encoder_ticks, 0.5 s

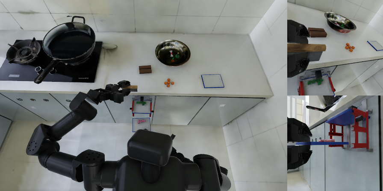R joints 1 -35 61 -91 -109 -9 34, 307 24 -233, 67 75 1, 1 1 -100, 7. L joints -44 70 -35 -133 14 30 -43, 498 136 100, 57 -61 -56, -70 0 -71, 20. Camera -13 26 961, 47 1 -88, 3 -100 0
2057,1645,2742,1008,806,1943,2439,7,1542,2846,1655,531,2204,2387,1564,20

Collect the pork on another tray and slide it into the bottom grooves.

2041,1655,2741,1037,798,1955,2445,0,1542,2846,1655,531,2204,2387,1564,6
